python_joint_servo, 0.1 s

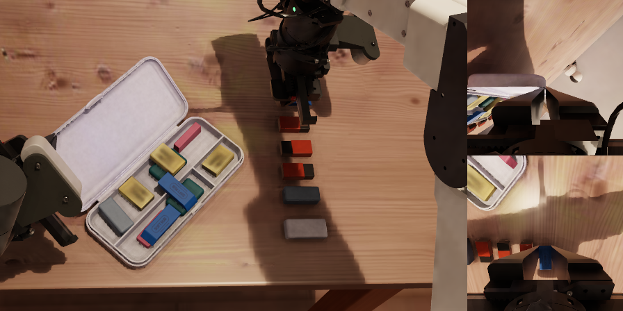R joints 15 128 98 -59 1 104, 411 -185 28, 0 -1 -100, 100 3 0, 18. L joints -44 92 21 43 -22 34, 311 98 74, 84 -28 -46, 53 57 63, 2. Camera -22 4 696, 45 -16 -88, -6 -99 15
right.servo_j([0.265, 2.231, 1.710, -1.032, 0.016, 1.814])
right.gripper.move(0.018)
left.servo_j([-0.770, 1.609, 0.372, 0.744, -0.390, 0.590])
left.gripper.move(0.002)

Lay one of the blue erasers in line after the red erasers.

right.servo_j([0.265, 2.249, 1.688, -0.991, 0.016, 1.830])
right.gripper.move(0.005)
left.gripper.move(0.000)
